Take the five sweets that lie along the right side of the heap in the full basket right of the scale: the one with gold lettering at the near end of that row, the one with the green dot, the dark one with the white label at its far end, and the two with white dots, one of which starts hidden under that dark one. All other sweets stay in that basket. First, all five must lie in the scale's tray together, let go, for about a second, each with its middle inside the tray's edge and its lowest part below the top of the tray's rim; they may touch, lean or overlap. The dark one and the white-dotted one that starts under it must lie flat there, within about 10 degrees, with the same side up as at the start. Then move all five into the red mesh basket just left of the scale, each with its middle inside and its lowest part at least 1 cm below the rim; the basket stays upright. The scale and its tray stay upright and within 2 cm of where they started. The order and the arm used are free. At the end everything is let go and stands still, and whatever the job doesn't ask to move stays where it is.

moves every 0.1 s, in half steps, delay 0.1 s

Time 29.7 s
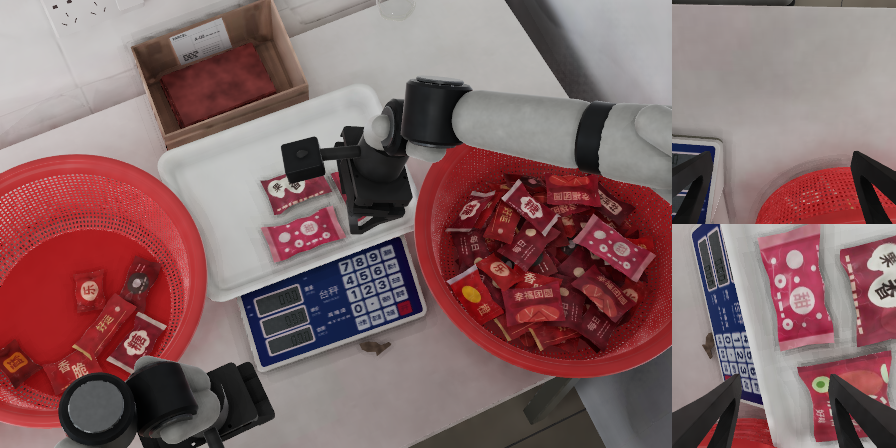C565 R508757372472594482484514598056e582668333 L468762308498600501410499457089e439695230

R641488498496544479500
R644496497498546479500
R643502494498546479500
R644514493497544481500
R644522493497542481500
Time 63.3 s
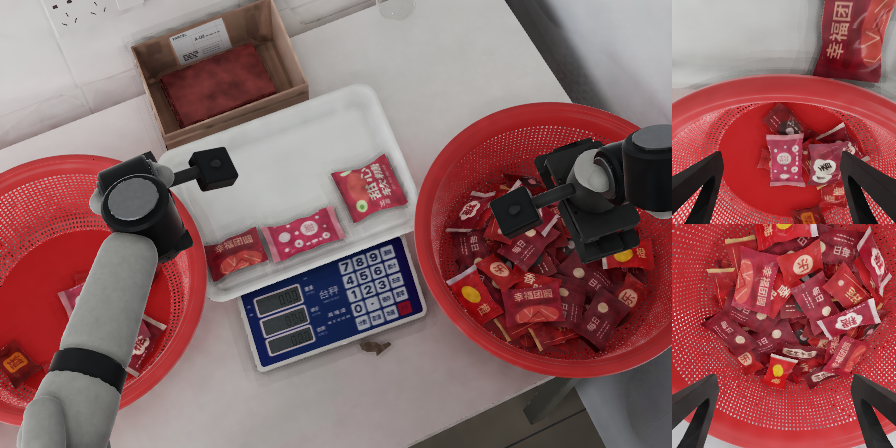C565 R571746361500600501469500595084e616644304 L453756368500600507541506409075e453687277

L637496538491506505500
L633504536491506505500
L631510535493504506500
L634512534494504504500
L634514534494504504500
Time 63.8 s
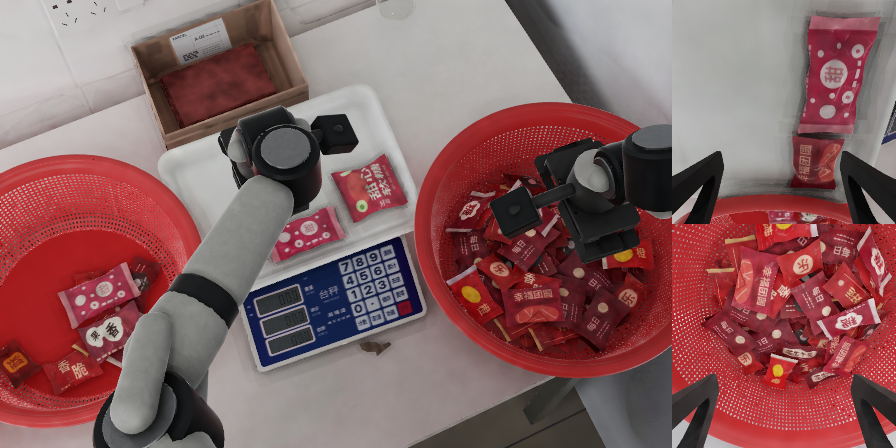C565 R571746361500600501469500595084e616644304 L485755378496600502537503407075e469687292

L632514533494504504500
L613522527495504502500
L597532520496504500500
L560540507
L531540505
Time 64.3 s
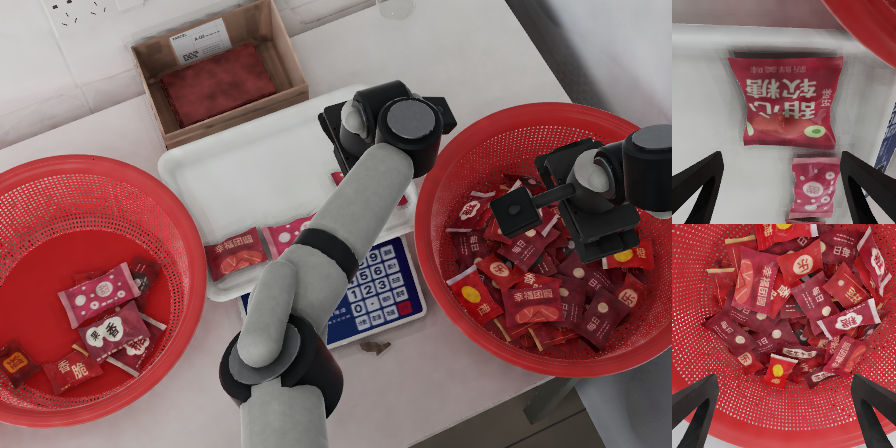C565 R571746361500600501469500595084e616644304 L511760385493600498534501406075e491689304

L509526504e522502505
L504512500e512496503
L503502497
L506498501
L505502498
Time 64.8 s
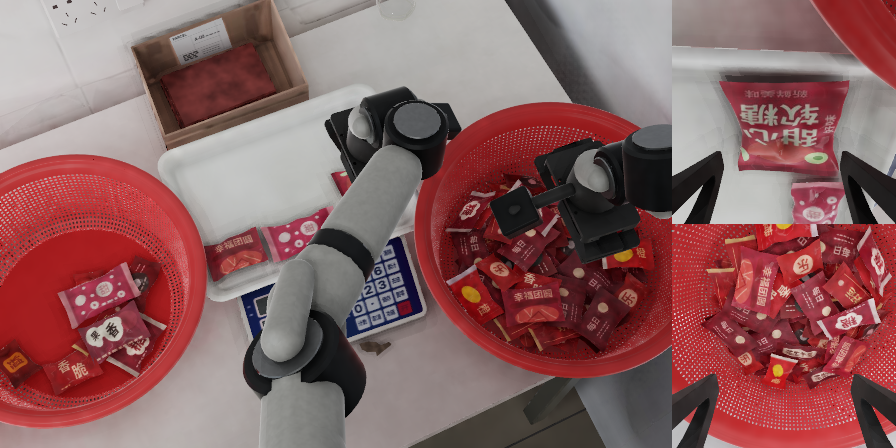C565 R571746361500600501469500595084e616644304 L512764386493600498535500406075e496690305

L505502498
L505502498
hold
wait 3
L509510500500498500500
L517520501498496499500
